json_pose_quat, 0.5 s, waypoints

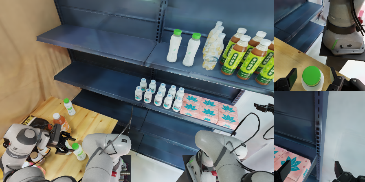R 240 -657 413, 85 0 -53, 0 -100 0, 88. L 68 547 202, 10 -69 -71, -99 -16 2, 70. Camera -352 166 1118, 71 -2 -71, -1 -100 2
{"right": {"position": [0.240, -0.657, 0.413], "rotation": [0.000, -0.873, 0.001, -0.487], "gripper": 0.088}, "left": {"position": [0.068, 0.547, 0.202], "rotation": [0.251, 0.708, -0.597, 0.283], "gripper": 0.070}}

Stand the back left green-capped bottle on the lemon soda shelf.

{"left": {"position": [0.074, 0.540, 0.174], "rotation": [0.247, 0.707, -0.595, 0.291], "gripper": 0.063}}
